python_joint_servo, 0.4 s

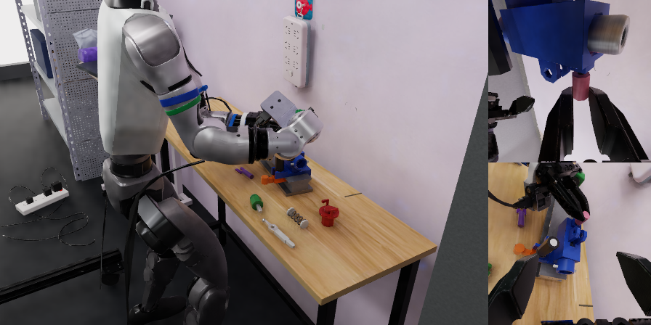R joints -27 -13 -21 24 -26 -42 87, 294 -72 168, 22 84 -50, 82 12 56, 79. L joints -43 15 -117 60 88 73 -1, 323 32 132, 82 -57 1, 57 82 2, 14. Camera -87 -875 585, 28 83 -48, 95 -32 0
right.servo_j([-0.477, -0.233, -0.363, 0.416, -0.449, -0.726, 1.522])
right.gripper.move(0.079)
left.servo_j([-0.755, 0.263, -2.042, 1.041, 1.540, 1.270, -0.026])
left.gripper.move(0.014)

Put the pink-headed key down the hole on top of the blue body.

left.servo_j([-0.736, 0.237, -2.015, 1.093, 1.509, 1.258, 0.037])
left.gripper.move(0.000)
